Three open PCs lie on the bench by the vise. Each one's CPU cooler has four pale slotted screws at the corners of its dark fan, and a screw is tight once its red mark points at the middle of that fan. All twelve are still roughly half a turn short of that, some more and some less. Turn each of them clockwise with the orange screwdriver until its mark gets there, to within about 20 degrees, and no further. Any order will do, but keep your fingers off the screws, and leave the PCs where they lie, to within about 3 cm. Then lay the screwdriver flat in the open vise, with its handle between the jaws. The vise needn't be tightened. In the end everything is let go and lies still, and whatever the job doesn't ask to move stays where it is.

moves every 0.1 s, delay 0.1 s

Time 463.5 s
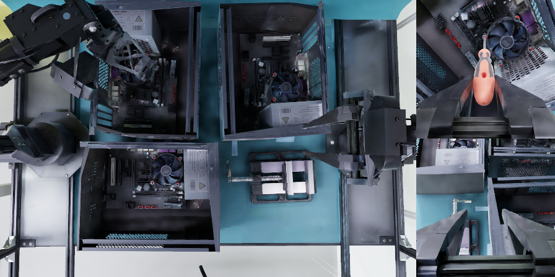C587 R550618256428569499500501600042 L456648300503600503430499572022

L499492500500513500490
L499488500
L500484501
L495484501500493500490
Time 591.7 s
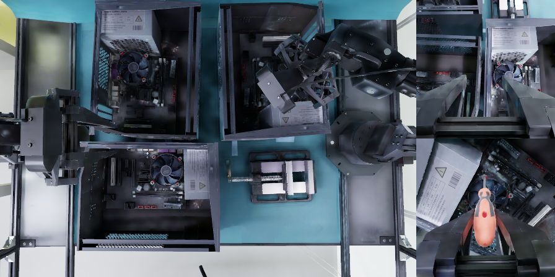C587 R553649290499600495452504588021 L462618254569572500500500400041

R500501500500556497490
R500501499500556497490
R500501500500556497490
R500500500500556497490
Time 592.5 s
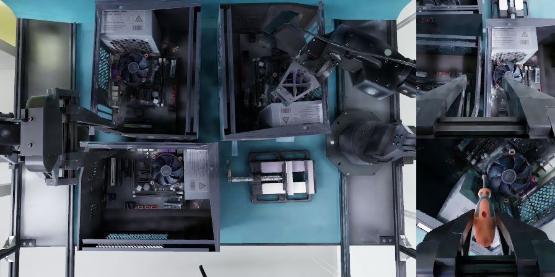C587 R555649289499600495572504569021 L462618254569572500500500400041

R498483502
R499474503502499501490
R499468504502496502490
R500460504503493502490
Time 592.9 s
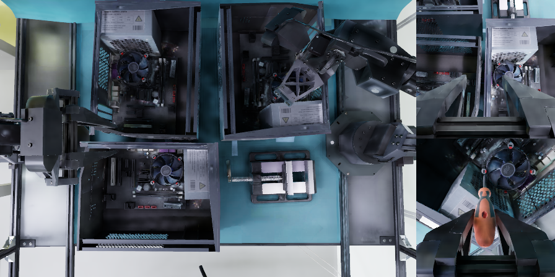C587 R555643288501600495571503571021 L462618254569572500500500400041

R501454504504492503490
R503453504504492503490
R498452501504491503490
R494452499504491503490
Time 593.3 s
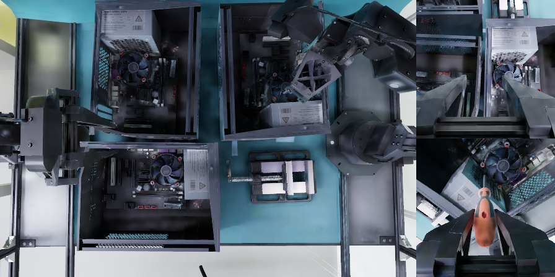C587 R556629289500600497563502578021 L462618254569572500500500400041

R491457497503491502490
R481469491502490505490
R472477485502489509490
R478486488501492508490
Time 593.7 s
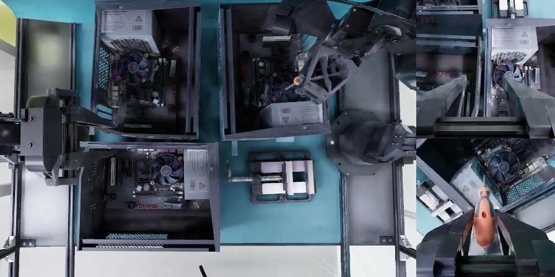C587 R553619286496600499554502584021 L462618254569572500500500400041

R477491486501492511490
R474494484502491515490
R469495478503488519490
R470495475503487520490
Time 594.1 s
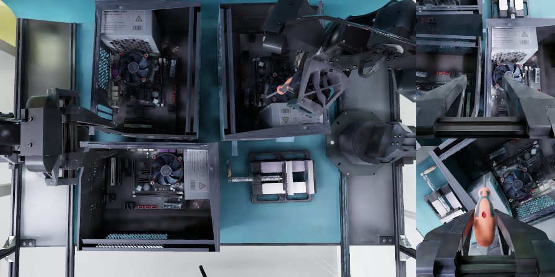C587 R543617279481598499541509591021 L462618254569572500500500400041

R471496475504488520490 L508500500
R471497476504488520490 L515502500
R470499476505488519490 L528502500
R469499476506489519490 L537501500
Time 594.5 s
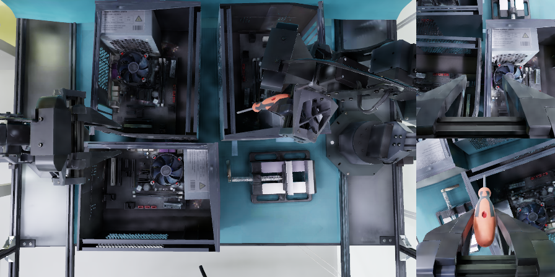C587 R532618271460592499524512596021 L466620254568573500500500400041

R480498485504493514490 L528499500
R479498485504493514490 L528498499
R475499484506492516490 L534497499
R480498486505494513490 L527497499
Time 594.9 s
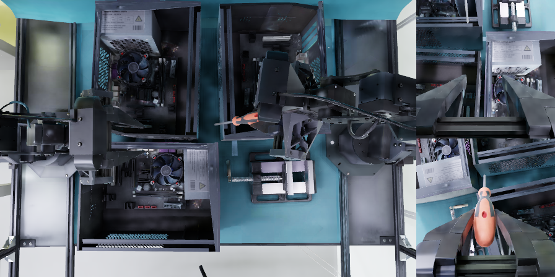C587 R524619265446584499513510599021 L478621254568573500500500400041

R479499483505493514490 L528497500
R476499485506493515490 L531497500
R479498487505494513490 L526496500
R485497490504496510490 L523495500
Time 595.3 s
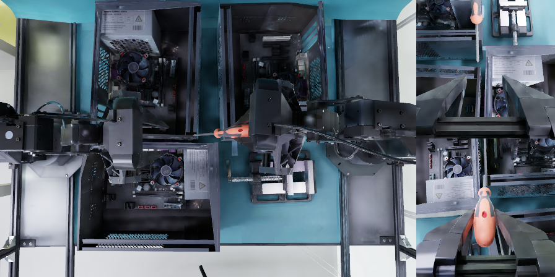C587 R517621258435576498503505600021 L488623254568574500500500400041

R488497495503498508490 L521495500
R490497497503499507490 L520495500
R491496497502499506490 L517494499
R492497497502499505490 L513493499
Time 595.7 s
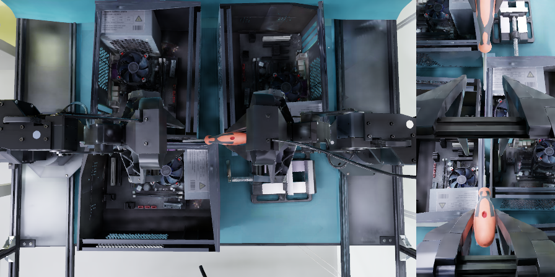C587 R514622256430572498500502600021 L494624255568574500500500400041

R494496499501499504490 L510493499
R496496500 L509493500
R497496501 L509492500
R498496501 L508492500
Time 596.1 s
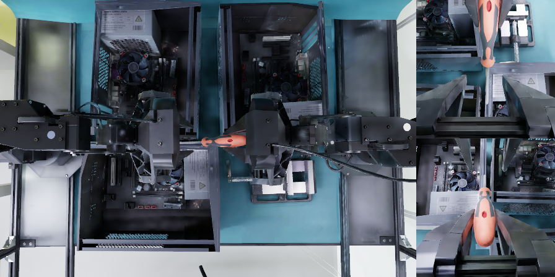C587 R513622256429570498499502600021 L498624255567574500500500400041

R498496501 L508492500
R497495502 L505493500
R498496501 L503492500
R498497502 L501492500
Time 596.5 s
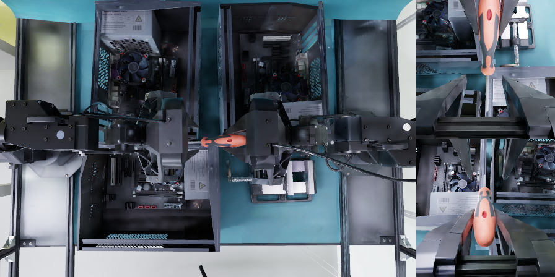C587 R513622256429570498499501600021 L500624255567574500500500400041

R499497501 L500491500
R499498502 L499491500
R499498501 L499491500
R499498501 L499492500
R499498501 L499493500
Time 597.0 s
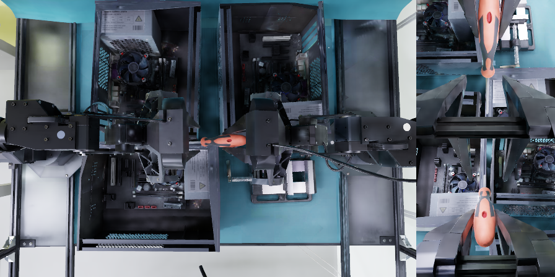C587 R513622256428570498499501600021 L500624255568573500500500400041

R499498501 L499495500
L499496499
hold
hold
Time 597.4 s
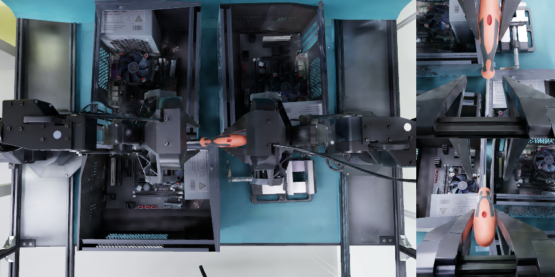C587 R513621256428569498499501600021 L500622255569573500500500400041

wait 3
L504504499
L509507498
L509508498
L509511498500501502495
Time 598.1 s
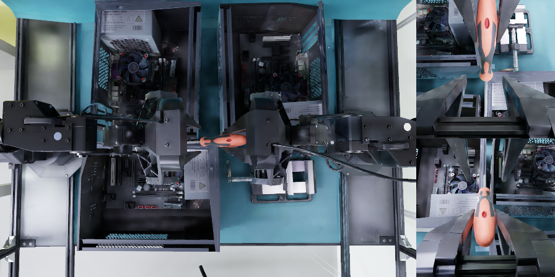C587 R513621256428569498499501600021 L502622254570572500500500400041

L510512499500500502495
L510511499
L507509499
L507509499
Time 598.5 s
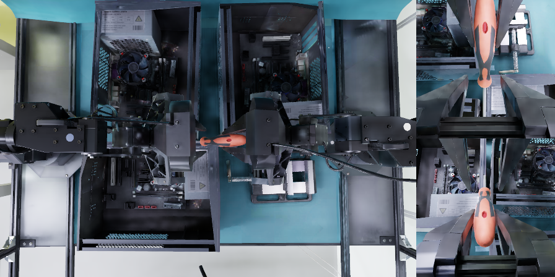C587 R513621256428569498499501600021 L504624254569572500500500400037

L507510500
L508511500
L508510500
L506509500500500501493
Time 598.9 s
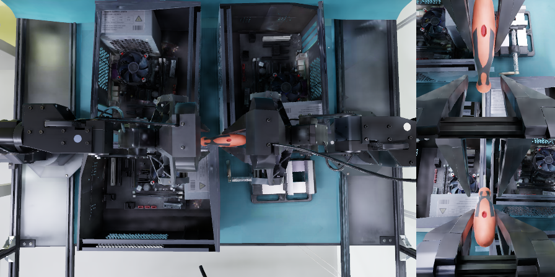C587 R513621256428569498499501600021 L506626253569572500500500400037

L503506500500500500493
L502506500
L501506500
L501507500
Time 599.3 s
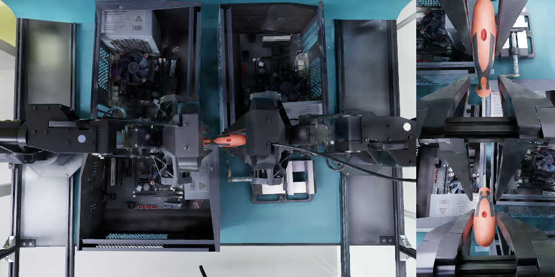C587 R513621256428569498499501600021 L507626253570571500500500400030

L500507500
L500507500500500502470
L500507500500500502470
L500505500500500502482
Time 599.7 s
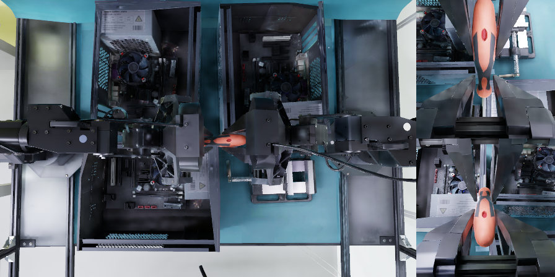C587 R513621256428569498499502600021 L507626254570572500500500400019

L500505500500500502482
L500504500500500501482
R501498500 L500502500
R500498500 L500503500
R500498500 L500503500
R501498500
R501498500
R501498500
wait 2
L500502500500500501514
L500502500500500501511
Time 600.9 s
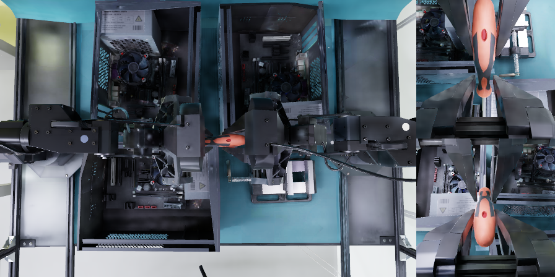C587 R513622256428570498499502600021 L507627254569572500500500400020

L500502500500500500508
L500496500
R500503499 L500494500
R500503500 L499494500
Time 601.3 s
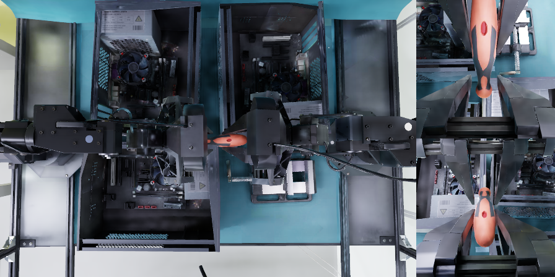C587 R513621256427569498499502600021 L507629254568573500500500400029

R501502500 L501497500
L502499500
L502500500
L502502500
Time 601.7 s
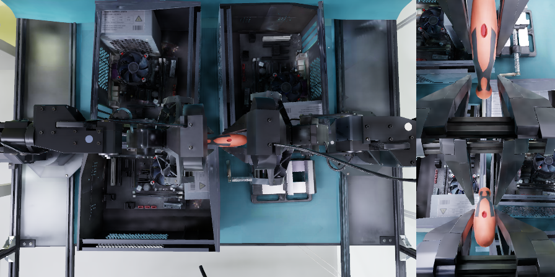C587 R513621256428569498499502600021 L507629254569572500500500400029

L501502500
hold
L501502500
L501502500
hold
L501501500500500501471
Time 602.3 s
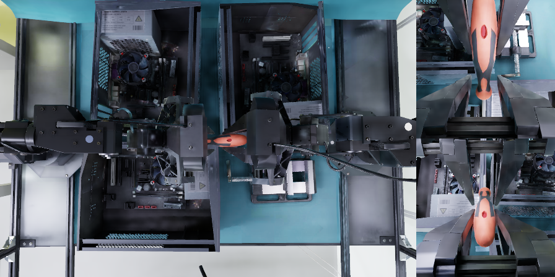C587 R513621256428569498499502600021 L508629254569572500500500400029

L500502500500500501471
L500501500500500500484
L500501500500500500484
L500501500500500500484
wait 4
R499500500500500500526
R499500500500500500526
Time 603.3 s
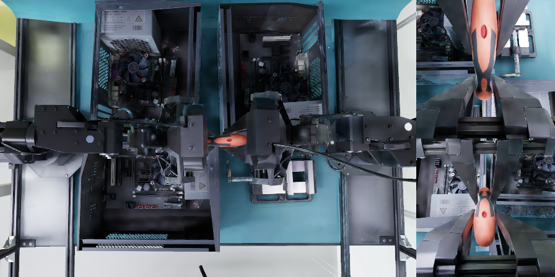C587 R513621256428569498499502600025 L508629254569572500500500400016

R500501500500501499521
hold
hold
hold
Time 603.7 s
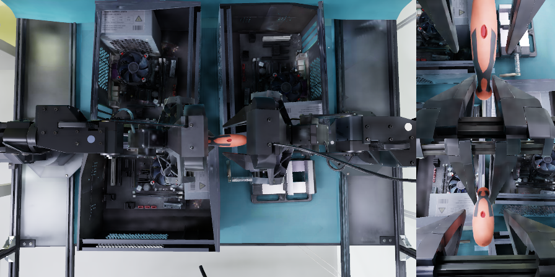C587 R513621256428570499500501600045 L508630254569572500500500400016

hold
R507507499500500503500 L501498500500500497490
R517514499500499506500 L501498500500501494490
R515516498500499513500 L501497500500501487490
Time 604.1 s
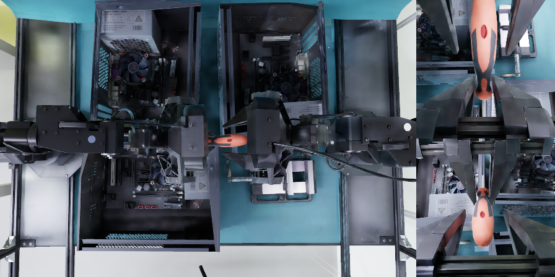C587 R514622256427568499500501600046 L508630253570572500500500400016

R509515499500499518500 L500494501500501481490
R497518498500500520500 L500493502500500479490
R490519499500500521500 L500493502500500478490
R488523499500499520500 L499493502501500478490
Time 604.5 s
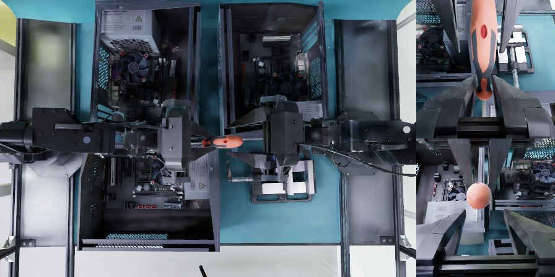C587 R514628256413549500500501600046 L508630253584554499498500400016

R490524498500499519500 L499493503501500479490
R494521499500500513500 L499494503501499485490
R495520500500500512500 L499494504500499486490
R496519500500500512500 L500495503500499486490
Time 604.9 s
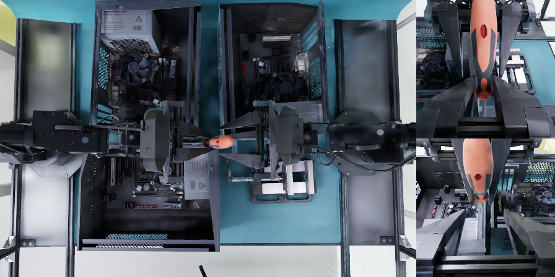C587 R511634256404529499499502600046 L508629253593536499499501400016

R496519500500500511500 L499496502500500486490
R499513500501500506500 L499496501500501491490
R498510500501500506500 L499497501502501492490
R496509500501500507500 L499497502502500491490
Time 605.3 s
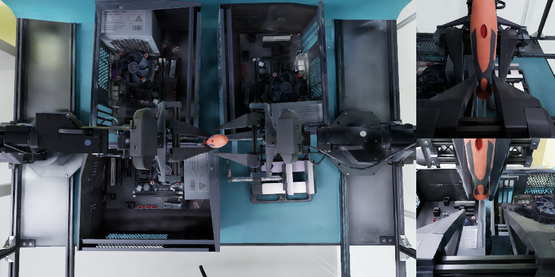C587 R509637256402518499499502600046 L508628253597524499499500400016

R494509500500500509500 L500497503501499490490
R494509500500500509500 L500499503500499490490
R498508500501500505500 L500501503500499494490
R499506500500500506500 L501502503501500492490
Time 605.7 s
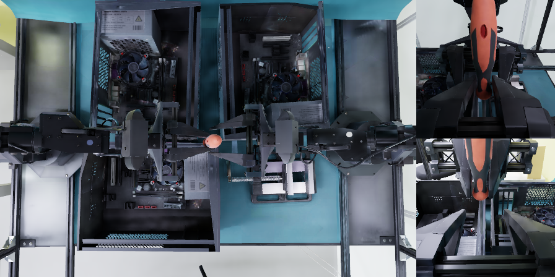C587 R506637256400506499499502600046 L507626253599512499499500400016

R499505500500500509500 L501502503501500489490
R500505500500500507500 L501503503501499492490
R501506500500500503500 L500503504500499496490
R503507500 L500504504
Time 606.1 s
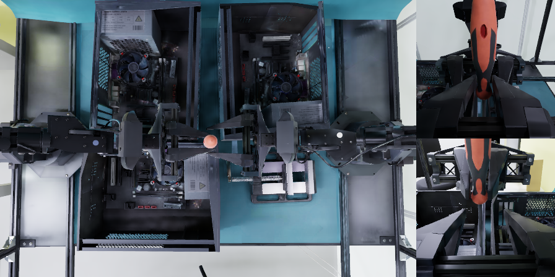C587 R505637256400497499499501600046 L507626253600502499499501400016

R503507500 L500503503
R503507500 L501504504
R503507500 L501503504
R502505500 L500502504
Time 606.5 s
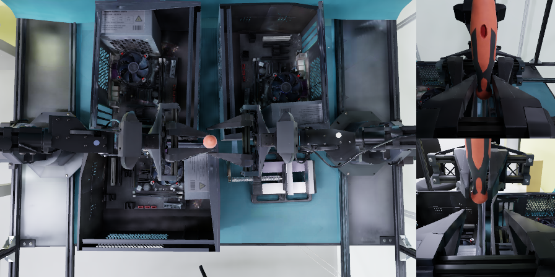C587 R505638256400498499499501600046 L507626253600502499499501400016

R502503500 L500502503
R501502500
hold
hold
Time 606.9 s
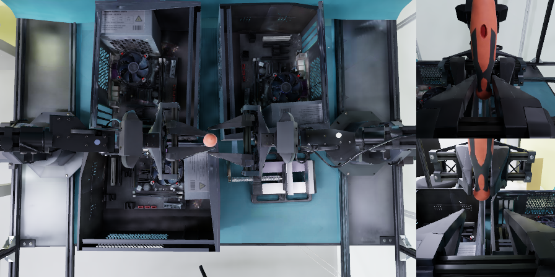C587 R505639256400498499499501600046 L507627254600502500499501400016

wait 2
R498500499500500500489
R496501499500500500489
R496501498500500500483
R496499498500500501489
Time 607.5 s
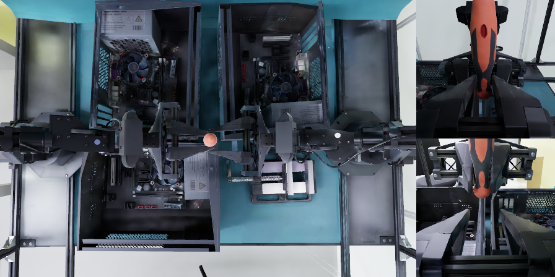C587 R505640256400499500500502600031 L507627254600502500499501400016

R497496497501500501486
R497495497501500501491
R497495497501499501495
R497495498
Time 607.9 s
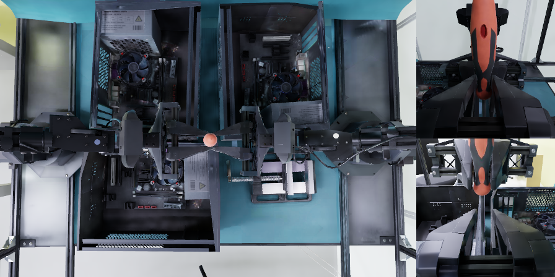C587 R505641256400500500500502600017 L507627254600502500499501400016

R497495498
R498496500
R499497500500500501483
R499498500500500501483
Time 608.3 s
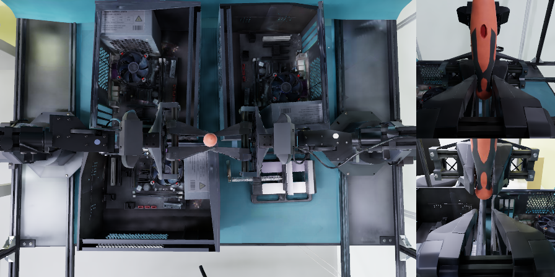C587 R504640256400499499499501600006 L507627254600502500499501400016

R500499500500500500495
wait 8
R502499500
hold
hold
hold
hold
hold
hold
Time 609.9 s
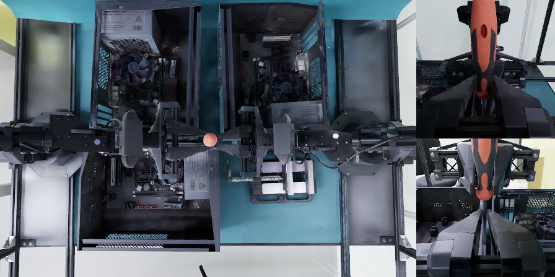C587 R504640256400499499499501600004 L507627254600502500500501400016

L500499500500500500526
L500500500500500500526
L500499500500500500521
hold
hold
